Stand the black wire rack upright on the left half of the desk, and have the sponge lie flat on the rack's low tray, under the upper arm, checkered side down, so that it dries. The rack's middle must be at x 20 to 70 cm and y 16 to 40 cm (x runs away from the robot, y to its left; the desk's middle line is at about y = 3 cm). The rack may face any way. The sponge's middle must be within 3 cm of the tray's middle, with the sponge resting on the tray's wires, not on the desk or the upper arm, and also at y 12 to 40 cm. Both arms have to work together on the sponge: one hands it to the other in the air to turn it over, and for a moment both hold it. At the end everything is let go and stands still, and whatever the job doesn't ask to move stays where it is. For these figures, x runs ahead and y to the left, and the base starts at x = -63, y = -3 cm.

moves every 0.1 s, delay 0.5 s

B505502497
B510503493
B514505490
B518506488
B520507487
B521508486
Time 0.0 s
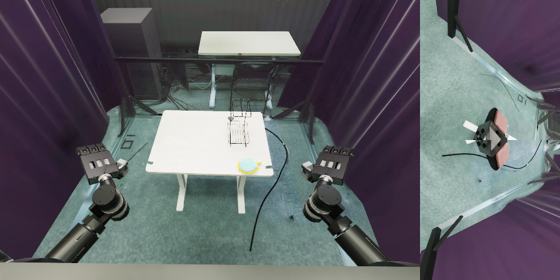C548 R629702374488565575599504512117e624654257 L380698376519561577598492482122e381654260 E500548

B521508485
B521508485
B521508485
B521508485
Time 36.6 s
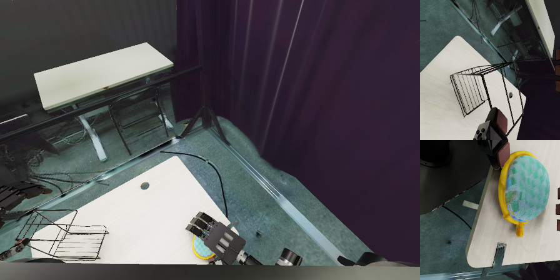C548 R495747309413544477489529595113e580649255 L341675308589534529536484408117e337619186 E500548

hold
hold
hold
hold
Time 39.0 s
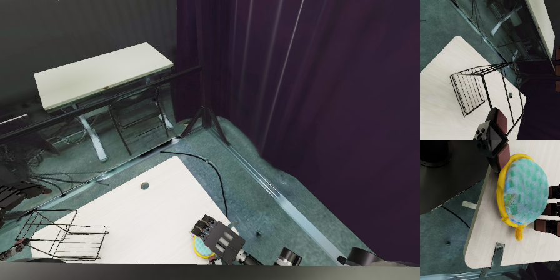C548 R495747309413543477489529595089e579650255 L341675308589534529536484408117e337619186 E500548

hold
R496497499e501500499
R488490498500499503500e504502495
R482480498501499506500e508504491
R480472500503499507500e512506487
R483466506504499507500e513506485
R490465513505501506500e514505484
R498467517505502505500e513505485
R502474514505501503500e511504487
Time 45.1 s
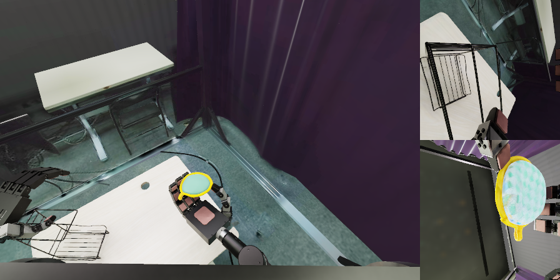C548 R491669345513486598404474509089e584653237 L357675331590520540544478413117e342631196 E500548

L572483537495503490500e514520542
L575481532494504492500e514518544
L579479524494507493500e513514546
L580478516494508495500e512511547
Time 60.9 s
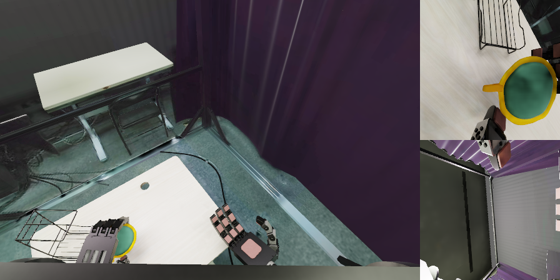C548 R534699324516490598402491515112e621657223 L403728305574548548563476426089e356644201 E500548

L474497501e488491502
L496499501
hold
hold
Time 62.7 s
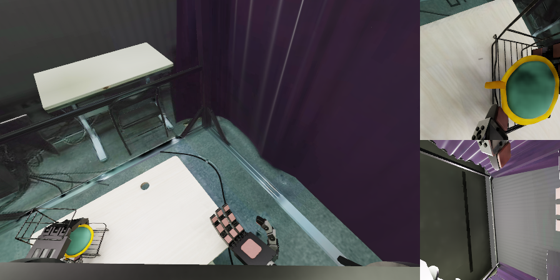C548 R534699324516490598402491515112e621657223 L357733306574548546564470429089e336636207 E500548

L500491503500501499526
L498494506500501500507
L498500509
L499501510
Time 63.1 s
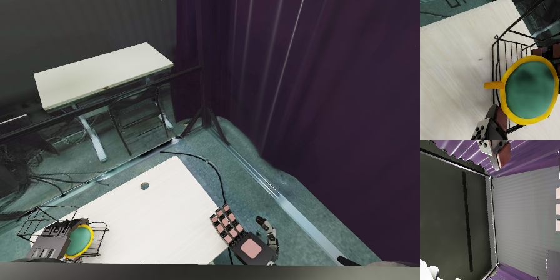C548 R534699324516490598402491515112e621657223 L357733306574548546564470429089e335635207 E500548

L499500508
L499501504
L500503502
L500503501
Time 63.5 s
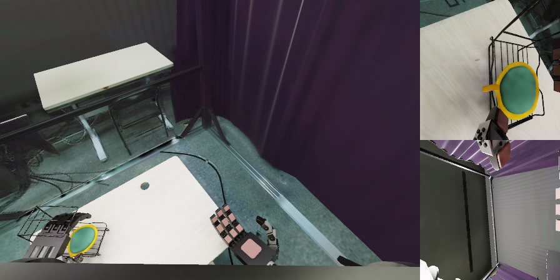C548 R534699324516490598402491515112e621657223 L356732309575548546563469429115e334635207 E500548

hold
L500500500500500500490
L500499500500500500490
hold
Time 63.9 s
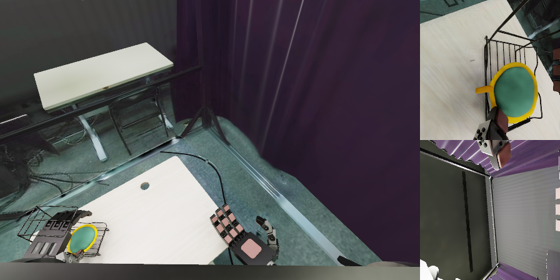C548 R534699324516490598402491515112e621657223 L356733311575548546563469429115e334636209 E500548

hold
hold
hold
L500500500500500500510
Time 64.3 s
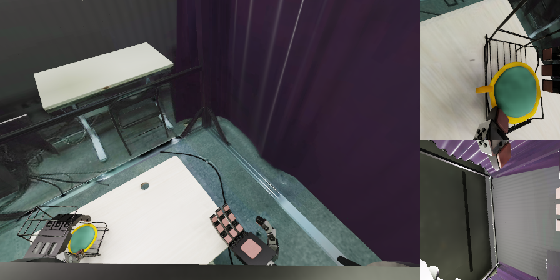C548 R534699324516490598402491515112e621657223 L356733311575548546563469429105e335636209 E500548

L500500500500500500510
hold
hold
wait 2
L501497496
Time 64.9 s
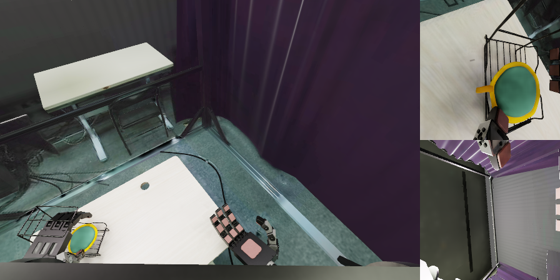C548 R534699324516490598402491515112e621657223 L356733311575548546563469429115e335636209 E500548

L501494492
L502490494
L503487498
L502488499
L501494499
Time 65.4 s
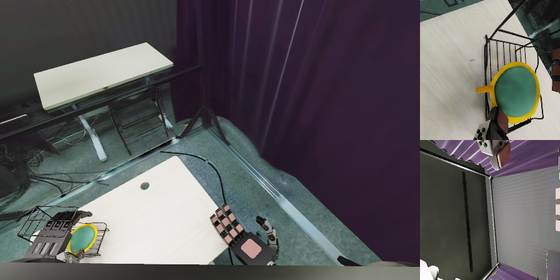C548 R534699324516490598402491515112e621657223 L356732310575548546563469429114e334635208 E500548

hold
hold
hold
L507501500e503502499
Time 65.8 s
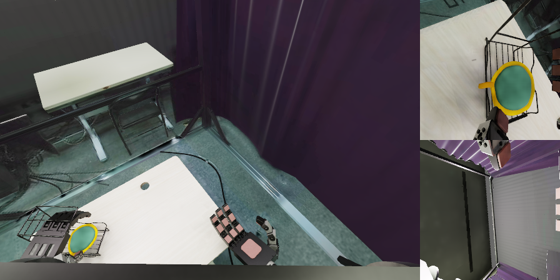C548 R534699324516490598402491515112e621657223 L357728309575548546563469429114e333633206 E500548

L527503499e512507497
L550503499e524513494
L566501498499501500500e533517491
L574497498e539517489
L573491499e541516490
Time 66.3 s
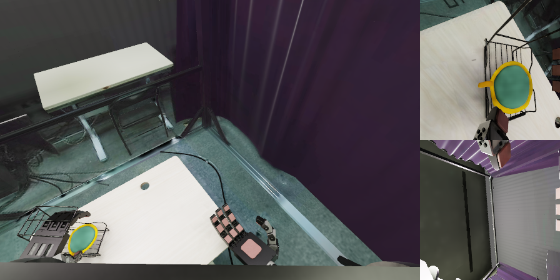C548 R534699324516490598402491515112e621657223 L359728309575548546563469429114e335634204 E500548

L565488500e538513491
L550488501e531509493
L529491501e519505496
L510496500e508502498
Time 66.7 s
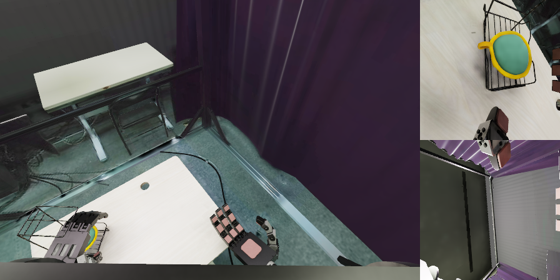C548 R534699324516490598402491515112e621657223 L385728308575550544563470428114e346639201 E500548

hold
hold
hold
hold
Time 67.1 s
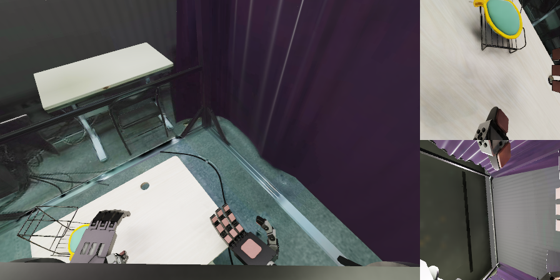C548 R534699324516490598402491515112e621657223 L406723308575549544562469428114e358643198 E500548

hold
hold
hold
hold
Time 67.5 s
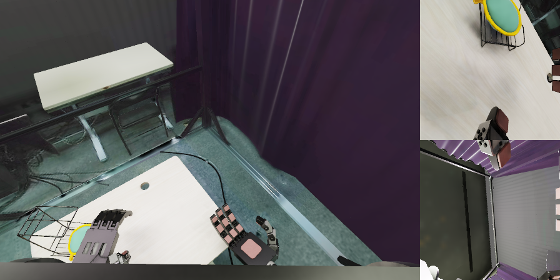C548 R534699324516490598402491515112e621657223 L407723308575549544562469428114e359644198 E500548

hold
hold
hold
hold
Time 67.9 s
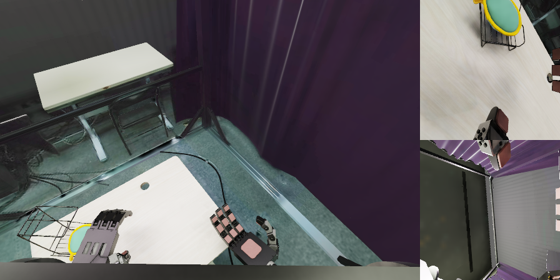C548 R534699324516490598402491515112e621657223 L407723308575549544562469428114e359644198 E500548

hold
hold
hold
hold
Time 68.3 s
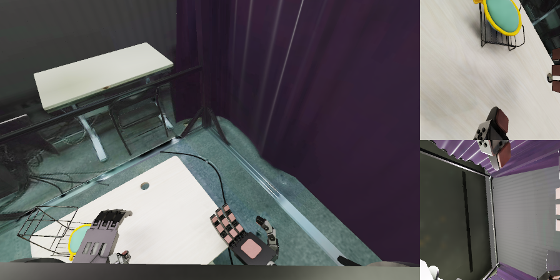C548 R534699324516490598402491515112e621657223 L407723308575549544562469428114e359644198 E500548

done
